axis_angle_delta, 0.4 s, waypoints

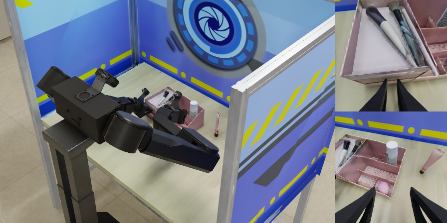R 476 -27 186, 80 22 -55, 27 -96 0, 53. L 490 191 76, 80 -15 -59, -19 -98 0, 15. Camera -744 -1095 1513, 57 53 -63, 69 -73 0

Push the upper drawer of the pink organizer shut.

right position: 0.0 0.0 0.0; gripper: 5.4
left position: 0.5 0.1 0.0; rotation: 0.41 -0.12 0.90 0.2; gripper: 1.8
